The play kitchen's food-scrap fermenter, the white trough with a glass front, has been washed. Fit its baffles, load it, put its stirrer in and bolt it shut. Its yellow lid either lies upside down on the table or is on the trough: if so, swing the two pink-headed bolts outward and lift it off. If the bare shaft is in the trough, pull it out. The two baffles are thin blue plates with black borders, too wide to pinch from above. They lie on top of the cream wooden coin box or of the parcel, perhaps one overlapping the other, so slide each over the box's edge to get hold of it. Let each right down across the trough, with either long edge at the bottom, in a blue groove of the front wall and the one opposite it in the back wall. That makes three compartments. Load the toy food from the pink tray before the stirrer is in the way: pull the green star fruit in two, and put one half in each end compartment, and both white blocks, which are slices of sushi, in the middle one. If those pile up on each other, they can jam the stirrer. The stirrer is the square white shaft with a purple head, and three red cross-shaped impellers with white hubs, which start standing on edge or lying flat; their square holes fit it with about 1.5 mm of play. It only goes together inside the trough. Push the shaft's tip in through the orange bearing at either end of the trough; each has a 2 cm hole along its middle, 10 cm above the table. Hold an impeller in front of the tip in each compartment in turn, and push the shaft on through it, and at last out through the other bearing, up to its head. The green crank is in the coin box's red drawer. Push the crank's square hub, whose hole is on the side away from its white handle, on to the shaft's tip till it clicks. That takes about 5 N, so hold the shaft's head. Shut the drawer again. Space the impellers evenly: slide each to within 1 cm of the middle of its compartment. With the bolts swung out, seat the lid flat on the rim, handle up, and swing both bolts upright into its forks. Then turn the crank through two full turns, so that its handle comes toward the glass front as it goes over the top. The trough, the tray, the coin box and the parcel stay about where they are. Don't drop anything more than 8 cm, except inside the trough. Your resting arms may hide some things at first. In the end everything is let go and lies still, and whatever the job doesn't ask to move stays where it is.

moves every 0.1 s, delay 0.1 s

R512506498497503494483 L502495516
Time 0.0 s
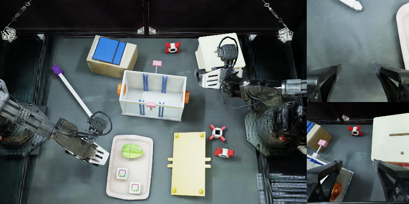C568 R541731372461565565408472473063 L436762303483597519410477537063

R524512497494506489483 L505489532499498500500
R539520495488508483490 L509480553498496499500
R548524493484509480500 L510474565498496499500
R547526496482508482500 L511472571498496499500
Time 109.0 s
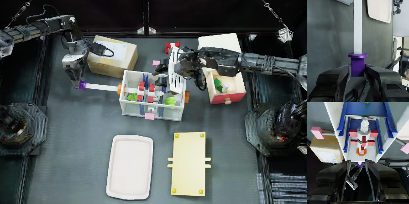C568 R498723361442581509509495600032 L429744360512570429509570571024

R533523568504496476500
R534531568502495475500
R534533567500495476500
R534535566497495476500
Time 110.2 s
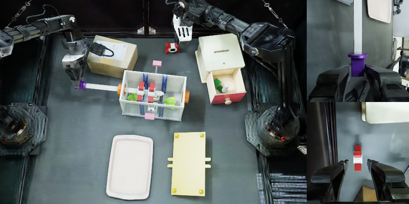C568 R522749414498600502491498600038 L429744360512570429509570571024

R503503500
R503503499
R504504499
R503503499
R503503499
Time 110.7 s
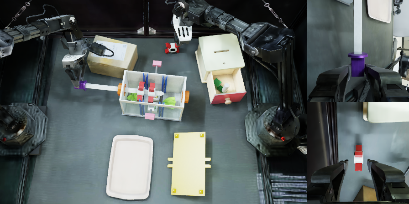C568 R522750415498600503490497599038 L429744360512570429509570571024

R502502499
R502501499
hold
hold
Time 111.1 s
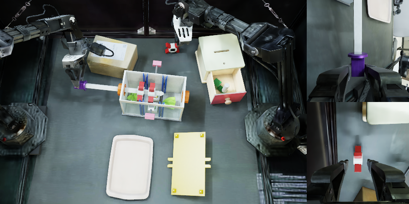C568 R522750414499600502490498599038 L429744360512570429509570571024

hold
hold
R501508501500501500494 L500500501504500499490
R500515501500500500494 L501500501508500499490
R500521501 L500500500511500499490
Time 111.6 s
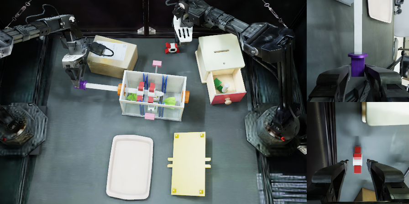C568 R522752414499600502490498599035 L429744361512572431509568573024

R500521501 L500501499511501499490
R500514500 L499501498511500499490
R500506500 L499502497511500500490
R500501500500501500468 L499502497511500500490
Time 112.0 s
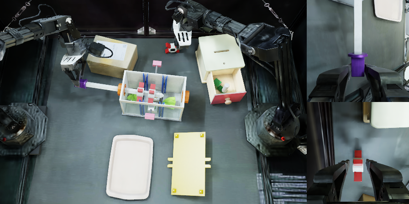C568 R522757415499600502490498600033 L430744362514580442511557581024

R499501500500501500468 L499502497511499500490
R499501500500500500482 L499503497511499500490
R499501500500500500484 L498503497511500500490
R499500500500500500484 L498503497511500500490
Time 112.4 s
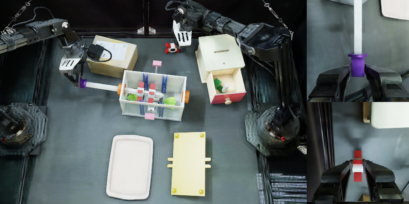C568 R523758415499600502490498600018 L430744362515587454512545589024

R500500500500500500484 L498504498511500499490
R500484498500499500490 L499504498511500499490
R499467496500498500490 L499504498511499500490
R496449481500487500490 L499504498511499500490
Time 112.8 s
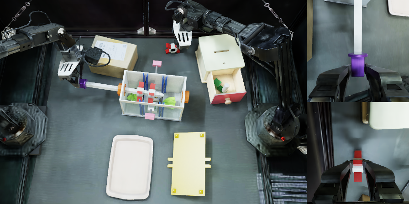C568 R523757414501600500490500600018 L430744363517593467513531594024

R491434470502477502490 L499504499511499500490
R486430456502469503490 L499504499511499500490
R485433446502465502490 L498504499511499500490
R488437442501463501490 L498505499511499499490
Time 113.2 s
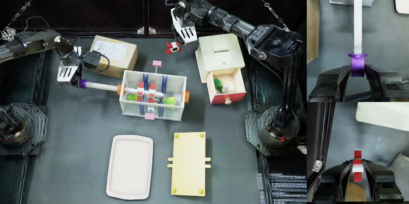C568 R522739404501600500463500593018 L430744363518596480513518598024

R490439441501462501490 L499505500512499499490
R491441440501462501490 L499505500512500500490
R490442440501461502490 L499504500511500500490
R490458441501462502490 L499505500507499500490
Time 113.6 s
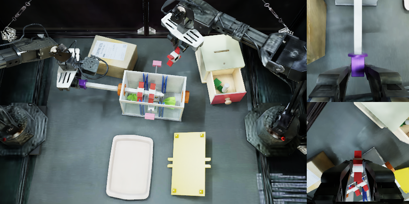C568 R519720384501600500425501566018 L430744363520598494513504599024

R489473442501463502490 L498505500504499501490
R491501448501466502490 L498505499
R493523452500469501490 L499505500
R495536469500480501490 L499505500
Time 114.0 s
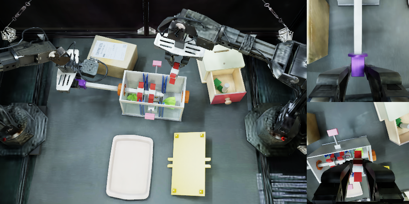C568 R516716365500600500404500527018 L430744363521598499513499599024

R497539481500488501490 L499505500
R498538491501495502490 L498505499
R499538496 L499504500
R498536497 L499504500
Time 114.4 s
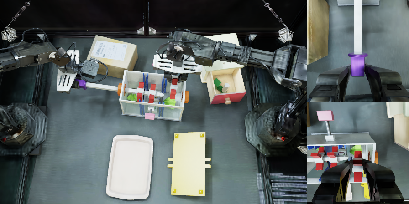C568 R515729359499600500401499514018 L430744363521598499513498599024

R498535497 L499503500
R499523497 L499502501
R499511497
R498503497
